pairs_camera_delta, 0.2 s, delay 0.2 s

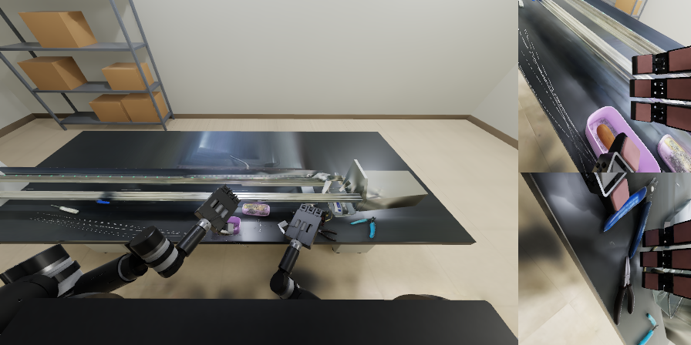R 207 255 862, -23 -33 92, 97 -11 20, 66, tips -30 90 162, -17 159 184, -24 181 160, -22 201 132. L -172 188 786, 50 44 74, 30 72 -63, 38, tips -21 -99 156, -32 -137 154, -37 -158 130, -36 -175 102. Base. Camera 801, 0 -71 -70

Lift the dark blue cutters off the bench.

R: position x=-4 y=+1 z=+2 rotation rx=-0.7 ry=+1.4 rz=-1.9 grip=-22 thumb thumb_x=+2 thumb_y=+1 thumb_z=-2 index index_x=-6 index_y=-19 index_z=-17 middle middle_x=-12 middle_y=-23 middle_z=-19 ring ring_x=-12 ring_y=-24 ring_z=-18 | L: position x=+0 y=+0 z=+0 rotation rx=+0.0 ry=+0.0 rz=+0.0 grip=-1 thumb thumb_x=+0 thumb_y=+0 thumb_z=+1 index index_x=+0 index_y=+1 index_z=-1 middle middle_x=+0 middle_y=+0 middle_z=+0 ring ring_x=+0 ring_y=+0 ring_z=+0 | base forward=+0 left=+0 turn_left=+0.0
